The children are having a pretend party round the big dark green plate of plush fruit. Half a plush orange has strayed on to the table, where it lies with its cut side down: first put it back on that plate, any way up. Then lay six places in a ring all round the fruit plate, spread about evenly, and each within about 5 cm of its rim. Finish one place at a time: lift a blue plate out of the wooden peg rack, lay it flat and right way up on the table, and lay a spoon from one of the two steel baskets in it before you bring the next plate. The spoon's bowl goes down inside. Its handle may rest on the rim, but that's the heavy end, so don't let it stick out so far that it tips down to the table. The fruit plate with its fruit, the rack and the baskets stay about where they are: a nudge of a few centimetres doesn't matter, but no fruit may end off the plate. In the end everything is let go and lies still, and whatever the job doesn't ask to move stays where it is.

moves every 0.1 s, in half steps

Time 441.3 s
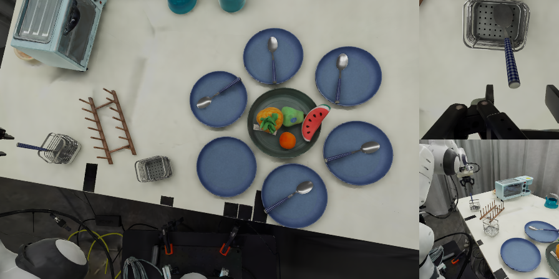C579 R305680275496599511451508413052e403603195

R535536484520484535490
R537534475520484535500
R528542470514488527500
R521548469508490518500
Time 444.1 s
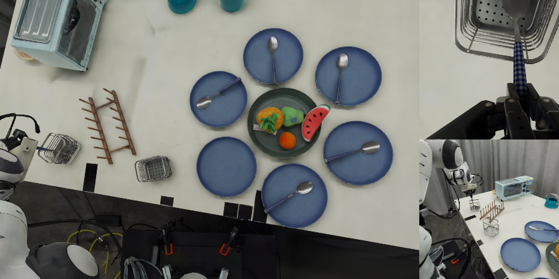C579 R305699276474594522458510410015e411597196

R503498497500500500486
R503498497500500500486
R504498498
R504498498
R504498498
R504498498
R504498500
R504498500
hold
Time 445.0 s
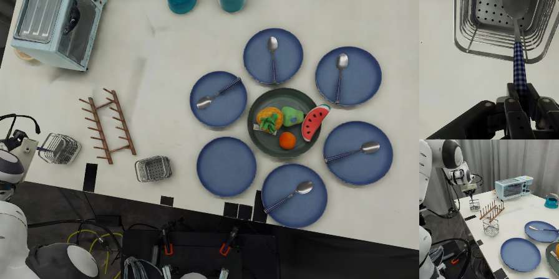C579 R306699276474594522458510410015e411597196

hold
hold
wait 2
R488476503
R476452506
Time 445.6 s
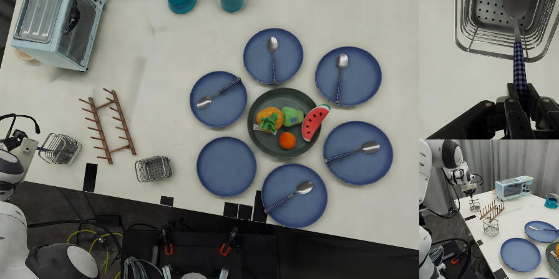C579 R305697276474594522458510410015e412596195

R467426510
R460408513
R464390514
R470382511
